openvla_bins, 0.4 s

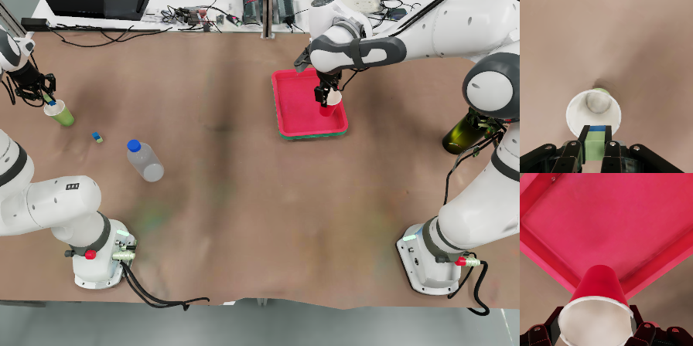R 245 -264 1091, 23 53 81, 56 -76 34, 72. L -768 -269 1132, 1 44 90, 82 -51 24, 19. Camera 1034, -1 -43 -90

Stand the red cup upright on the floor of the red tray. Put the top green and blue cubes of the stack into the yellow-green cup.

87 125 136 129 128 128 92 127 128 128 128 128 128 0
